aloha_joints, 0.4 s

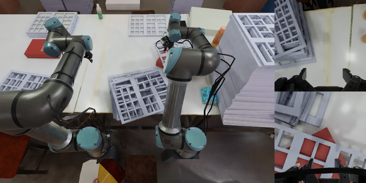R joints 84 -54 74 -109 -90 52, 726 -221 105, -1 0 -100, 84 54 -1, 55. L joints 93 -89 103 -105 -103 4, 490 378 244, 5 -23 -97, 2 97 -23, 87. Camera -171 19 984, 51 1 -86, 1 -100 -1
[1.630, -1.561, 1.790, -1.837, -1.805, 0.064, 0.99, 1.471, -0.943, 1.284, -1.904, -1.570, 0.902, 0.63]

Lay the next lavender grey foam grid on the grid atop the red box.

[1.630, -1.561, 1.790, -1.837, -1.805, 0.064, 1.00, 1.685, -1.195, 1.623, -1.994, -1.570, 0.570, 0.63]
